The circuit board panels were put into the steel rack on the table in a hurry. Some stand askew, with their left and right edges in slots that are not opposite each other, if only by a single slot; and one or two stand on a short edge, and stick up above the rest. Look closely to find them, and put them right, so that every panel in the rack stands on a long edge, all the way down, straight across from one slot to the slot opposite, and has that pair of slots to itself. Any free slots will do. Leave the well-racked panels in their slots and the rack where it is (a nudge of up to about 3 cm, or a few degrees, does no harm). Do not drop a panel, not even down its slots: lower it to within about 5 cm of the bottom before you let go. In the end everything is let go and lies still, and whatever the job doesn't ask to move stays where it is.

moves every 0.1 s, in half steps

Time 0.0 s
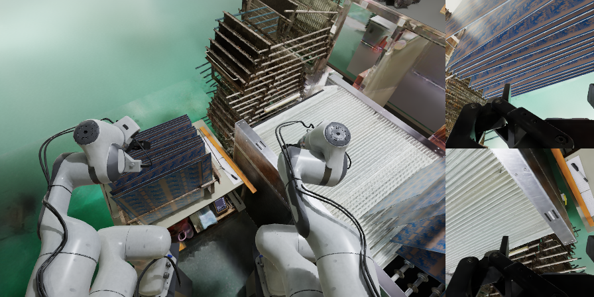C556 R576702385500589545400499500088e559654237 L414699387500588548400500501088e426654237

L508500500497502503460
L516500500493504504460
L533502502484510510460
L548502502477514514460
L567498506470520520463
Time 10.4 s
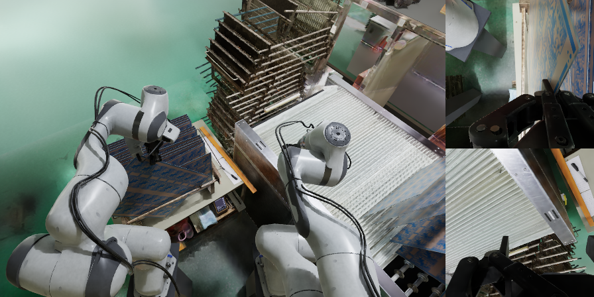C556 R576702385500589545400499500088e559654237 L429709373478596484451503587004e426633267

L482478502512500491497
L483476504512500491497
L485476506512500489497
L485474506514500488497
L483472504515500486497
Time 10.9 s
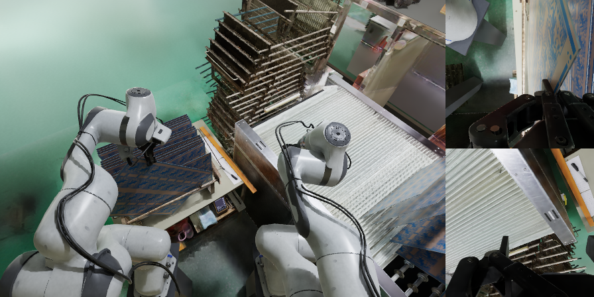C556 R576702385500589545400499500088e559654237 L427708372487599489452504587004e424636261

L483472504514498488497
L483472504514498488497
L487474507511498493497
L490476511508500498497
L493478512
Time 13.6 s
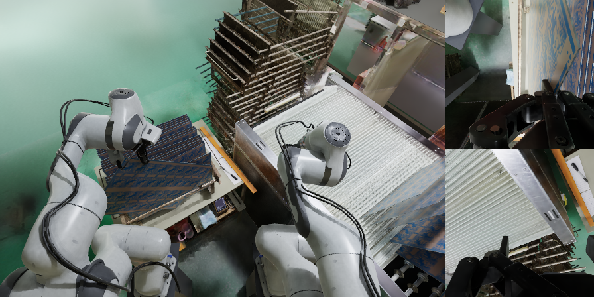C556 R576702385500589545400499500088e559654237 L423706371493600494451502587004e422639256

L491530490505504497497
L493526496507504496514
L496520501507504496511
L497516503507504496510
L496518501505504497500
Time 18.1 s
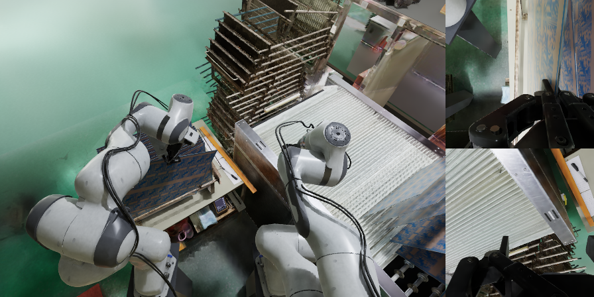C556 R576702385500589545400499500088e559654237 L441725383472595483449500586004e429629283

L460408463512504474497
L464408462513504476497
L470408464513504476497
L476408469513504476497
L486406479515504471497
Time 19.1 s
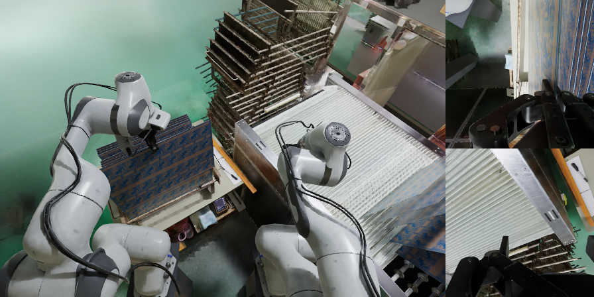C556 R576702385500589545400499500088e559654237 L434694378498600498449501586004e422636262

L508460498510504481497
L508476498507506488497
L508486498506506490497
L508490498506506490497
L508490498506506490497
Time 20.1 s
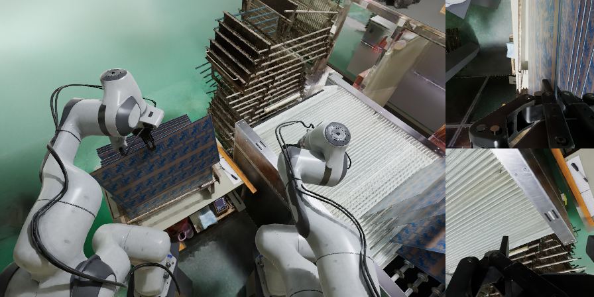C556 R576702385500589545400499500088e559654237 L435689378505600502451501587004e421637259

L502504501
L501506504
L501506504
L501506504
L501504504
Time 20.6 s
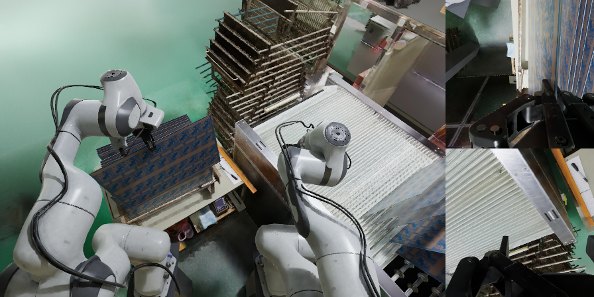C556 R576702385500589545400499500088e559654237 L435690378505600502451501587004e421637258

hold
hold
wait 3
L490508494499500502497
L481514488500502506497
L481514488
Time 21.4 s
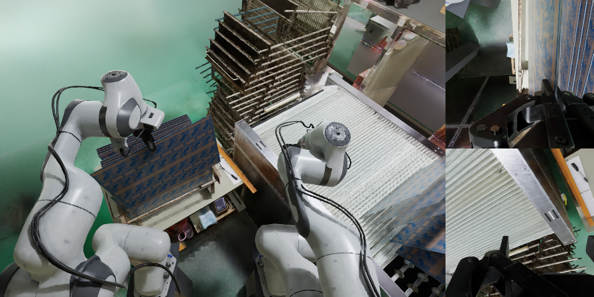C556 R576702385500589545400499500088e559654237 L435691378505600501451501587004e421637258

L474516486500502506497
L470516487502502508497
L466516488502504508497
L466516488502504508497
L471510491502504508497
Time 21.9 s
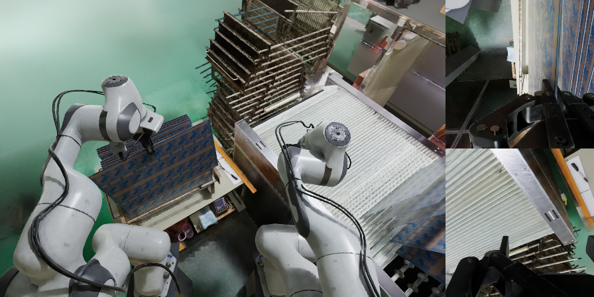C556 R576702385500589545400499500088e559654237 L433694376503600501452501588004e420638257

L473512492501502506497
L476514494501502506497
L474516494501502506497
L476514496501502506497
L476508496
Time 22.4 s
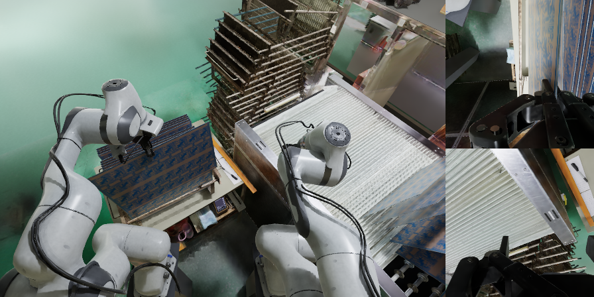C556 R576702385500589545400499500088e559654237 L432696375503600501452501588004e420639256

L479504497
L479500497
L479500497
L479498497
L481500497
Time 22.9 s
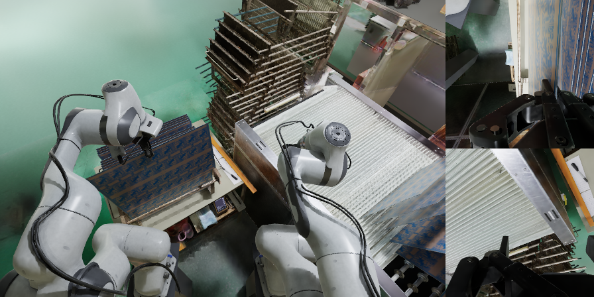C556 R576702385500589545400499500088e559654237 L431697375502600501453499588004e420639255

L487500497
L493500498
hold
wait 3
L500508500
L500516500
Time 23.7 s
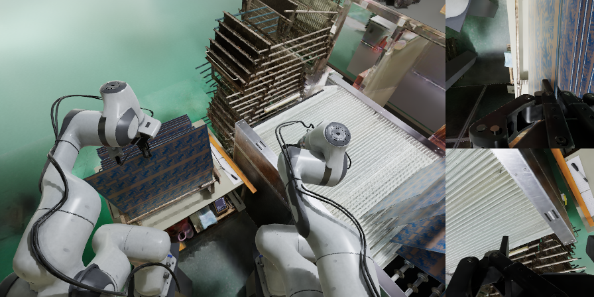C556 R576702385500589545400499500088e559654237 L429697375501600502453499588004e420640254

L496522499
L493526498
L491528496
L490528494
L493528496
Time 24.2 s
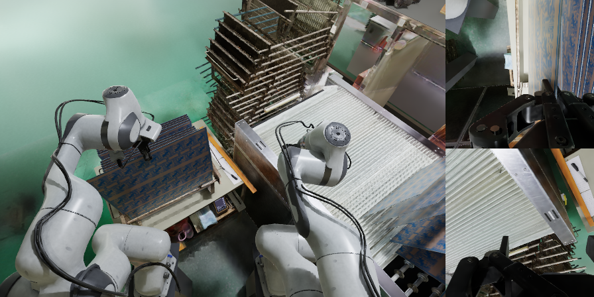C556 R576702385500589545400499500088e559654237 L429702374500600501453499588004e421640254

L495530495
L500534498
L502536501
L509544504500500502497
L514548507
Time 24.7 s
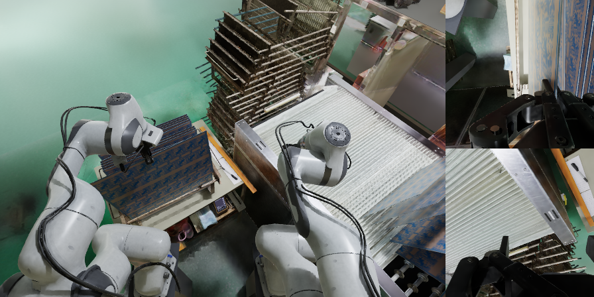C556 R576702385500589545400499500088e559654237 L429708374500600502453499588004e421640254

L519558510499500504497
L526566512498498507497
L528576512496498507497
L526582512496498507497
L523590509495496505497
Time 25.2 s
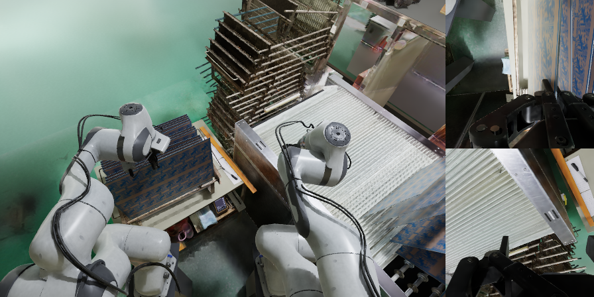C556 R576702385500589545400499500088e559654237 L431721376497600501454498589004e422638256

L518596506497496503497
L515584502
L515580500
L515576500
L516568498
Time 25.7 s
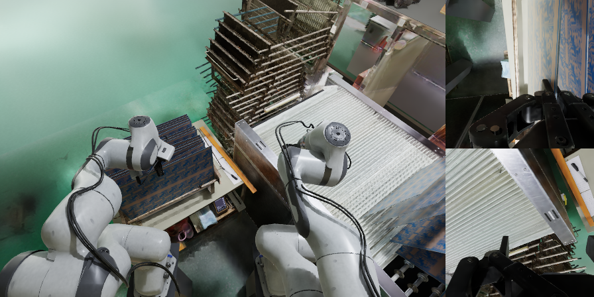C556 R576702385500589545400499500088e559654237 L432736377497600500454498589004e422636262

L516564496
L515558494
L515554492
L515550492
L515546492
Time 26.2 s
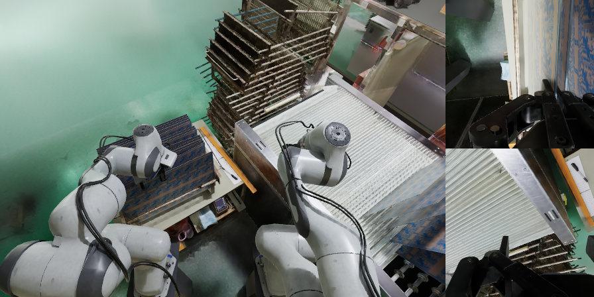C556 R576702385500589545400499500088e559654237 L432747376497600501454498589004e423634266

L515534492
L515530494
L513524495
L513524495
L513520495
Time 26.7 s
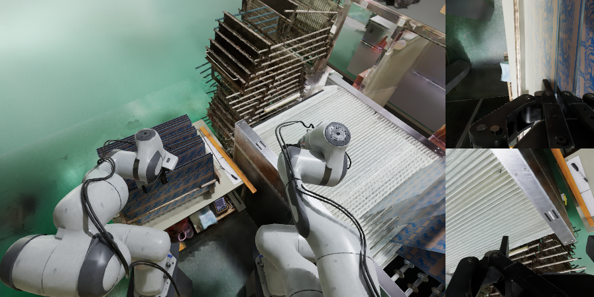C556 R576702385500589545400499500088e559654237 L433751375497600501454498589004e423633269

L513520495499496504497
L513520495
L515522492
L513518495
L513512495499496502514
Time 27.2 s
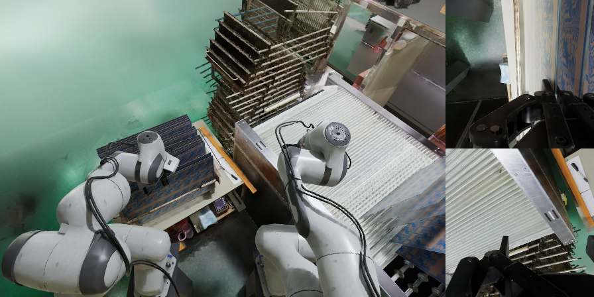C556 R576702385500589545400499500088e559654237 L433754375496600501454497589004e423632270

L513508495499496502510
L513506495498496500509
L512506491
L510506489
L510506489
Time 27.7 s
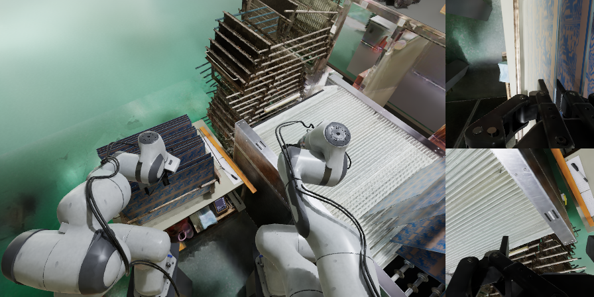C556 R576702385500589545400499500088e559654237 L434754376496600502454497589014e423632270

L506506490
L502506491
L498506492
L496506493
L497504495
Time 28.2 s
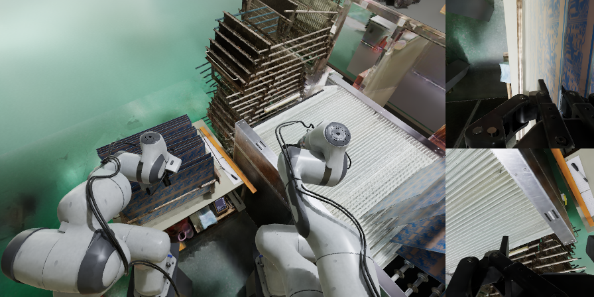C556 R576702385500589545400499500088e559654237 L435755375496600501453498588014e423632271

L497502497
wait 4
L498490499
L498476499
L498454500
L500432500
L498416509502500500507
L498408515506500499507
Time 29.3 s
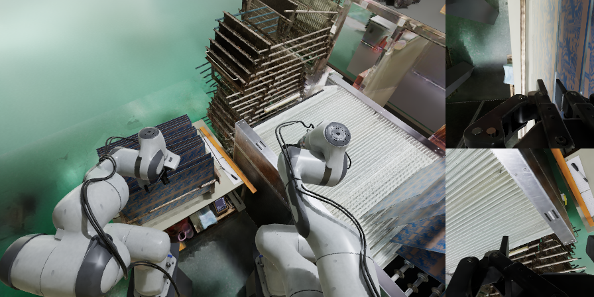C556 R576702385500589545400499500088e559654237 L434748374495600498452500588018e422633268

L486424543505496497505
L475442566505492495500
L476464560503492495500
L470478568501492496500
L468486570499494496500
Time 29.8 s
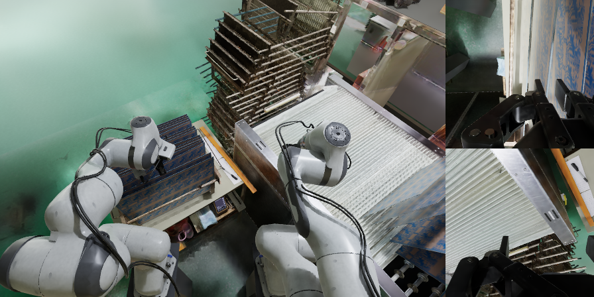C556 R576702385500589545400499500088e559654237 L431740381498600500447499585021e422633269

L471488571500494498500
L472494569500496498500
L475498564500498498500
L481500554
L485506545
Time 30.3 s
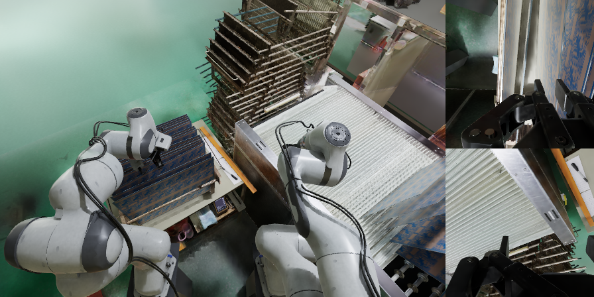C556 R576702385500589545400499500088e559654237 L427740388499600497443502582021e422630278

L491510537504502499500
L493514531506502499500
L495510528506502499500
L494510526508502498500
L494512524508502498500
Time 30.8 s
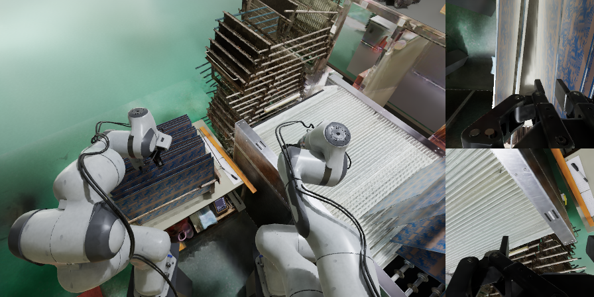C556 R576702385500589545400499500088e559654237 L427743390499600496443503582021e423629282

L495514522508502498500
L497510519506504499500
L496508517506504499500
L496502517506504499500
L496500517508504498500
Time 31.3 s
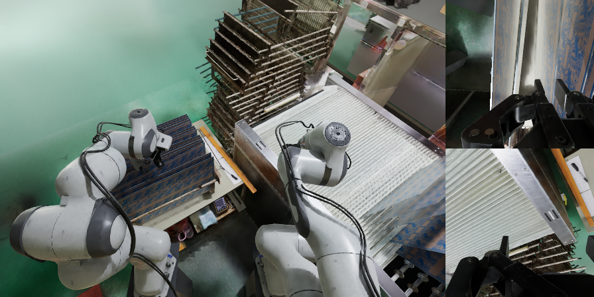C556 R576702385500589545400499500088e559654237 L426745390499600496443503582021e423629284

L496498517508504498500
L496498517508504498500
L497500513506502499500
L500502508
L503502503
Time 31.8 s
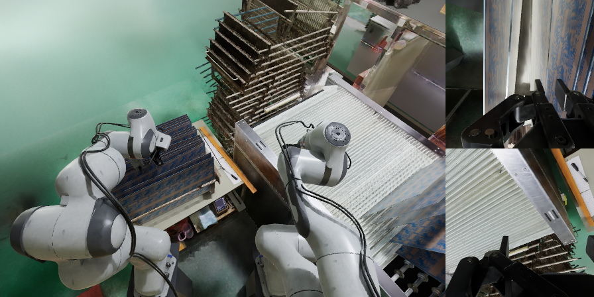C556 R576702385500589545400499500088e559654237 L426744393499600499444500583021e423629284

L504502501
L504500499
L504500499
L504500499
hold
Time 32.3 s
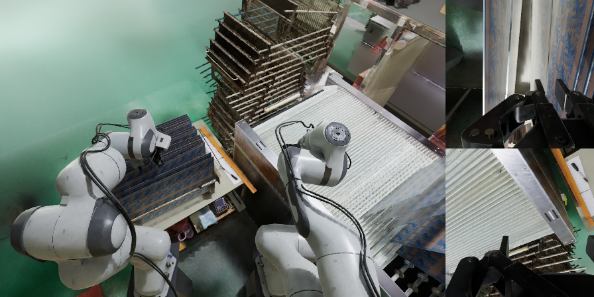C556 R576702385500589545400499500088e559654237 L426744393500600499444500583021e423628284

hold
hold
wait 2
L500506500
L500514500
L502522500
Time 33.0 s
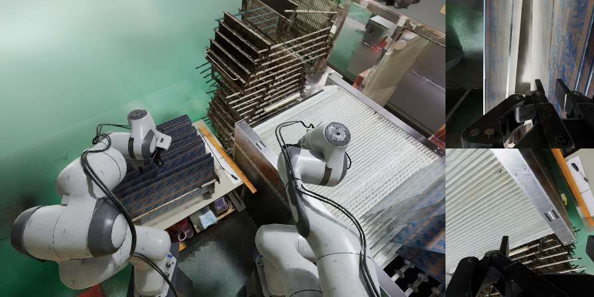C556 R576702385500589545400499500088e559654237 L426745392500600499444500583021e423628285

L502528501
L501534504
L499538504
L498538507
L498536507
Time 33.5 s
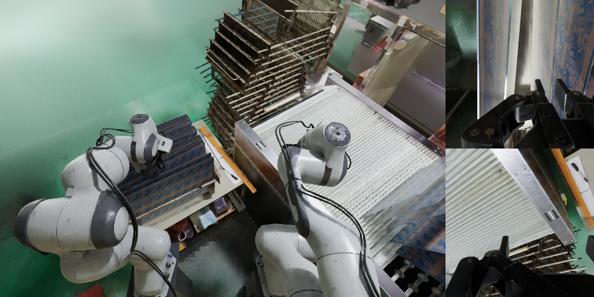C556 R576702385500589545400499500088e559654237 L426751393500600500444500583021e424628288

L497524505500500498480
L499514504500502498480
L499506502500502498483
L499500502500500500493
hold
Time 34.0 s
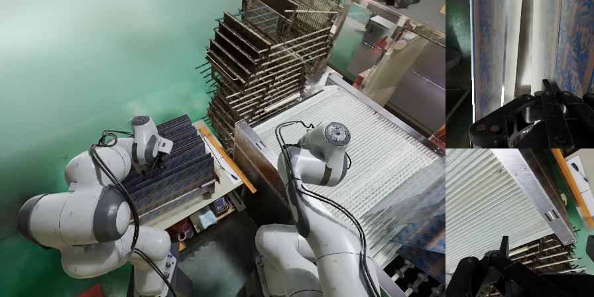C556 R576702385500589545400499500088e559654237 L426754393500600499444501583004e424628291

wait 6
L497486503
L495472503
L493446504
L493422506
L497386505
L499360502
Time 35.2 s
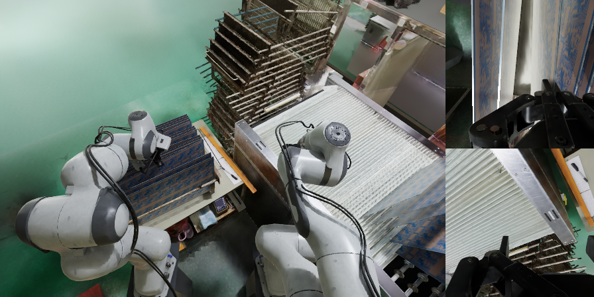C556 R576702385500589545400499500088e559654237 L425747394501600498443502582004e423628288

L500338498
L499326496
L500320494
L500320494
L500324494
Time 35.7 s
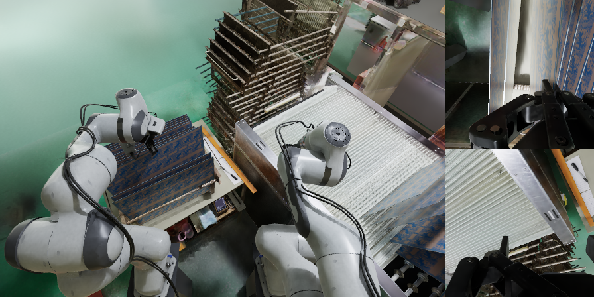C556 R576702385500589545400499500088e559654237 L424721395502600499443502582004e422630278

L502326493
L505340495
L507352494
L511382493499508502497
L514408490499514502497
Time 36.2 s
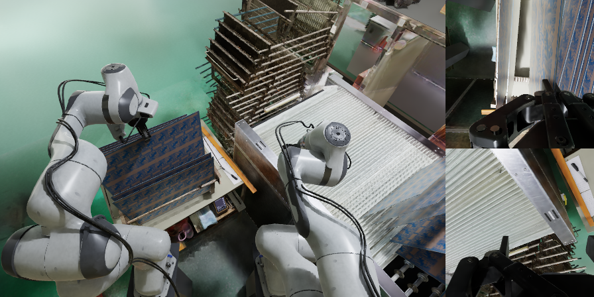C556 R576702385500589545400499500088e559654237 L424697395502600500444501583004e422631275

L518434489499516502497
L517450487499518502497
L514462488499512502497
L512468491499508502497
L508472492
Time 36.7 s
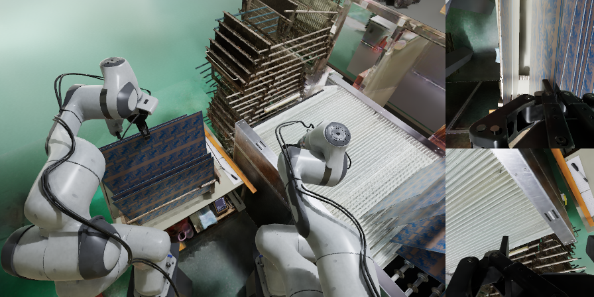C556 R576702385500589545400499500088e559654237 L425693394502600499450502587004e422631275

L508472492
L506472492
L506472492
L507476494
L503484497
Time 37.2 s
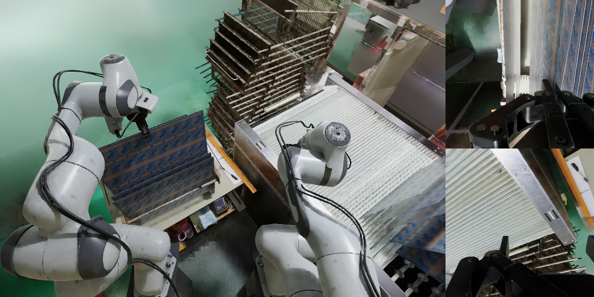C556 R576702385500589545400499500088e559654237 L426690393502600499451502587004e421631275

L501492498
hold
L497502497
L498502499
L498502499
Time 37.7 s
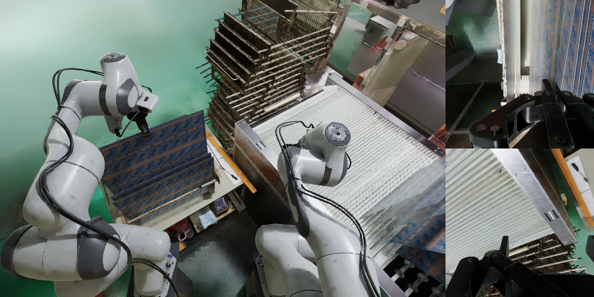C556 R576702385500589545400499500088e559654237 L426689393501600499452502588004e422631275

hold
hold
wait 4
L509506502499498504497
L516510506496498509497
L516510506496498507497
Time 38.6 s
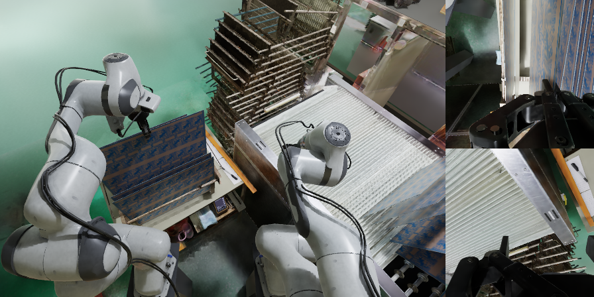C556 R576702385500589545400499500088e559654237 L427689393498600499451500587004e422631275

L515516509495500505497
L511520512
L507522513497500503497
L505520513
L507522513
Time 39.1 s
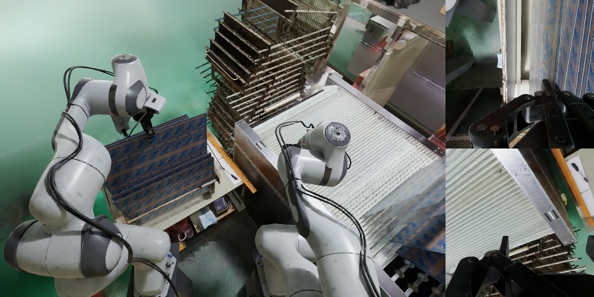C556 R576702385500589545400499500088e559654237 L429692393496600496451501587004e423630276

L507522513
L506524515
L506522515
L504516516
L504512516
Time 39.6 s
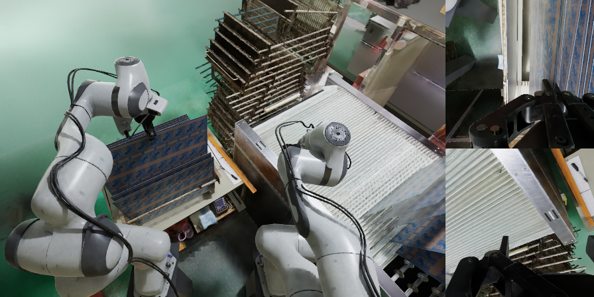C556 R576702385500589545400499500088e559654237 L430694393496600496451502587004e423630277

L504510516
L504508516
L502508516
L501508514
L501506510
